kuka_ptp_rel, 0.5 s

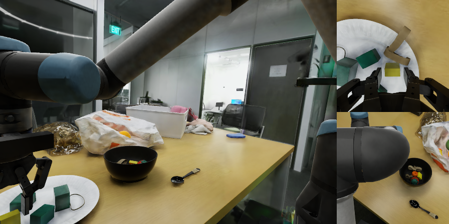R joints -148 -55 94 -129 -90 -154, 485 454 39, 0 0 -100, -9 100 0, 40. Camera 95 492 276, 62 -77 -12, -77 -63 7

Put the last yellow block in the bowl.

PTP_REL {A1 0.00, A2 -0.04, A3 0.02, A4 0.02, A5 0.00, A6 0.48}
GRIP(19.4)
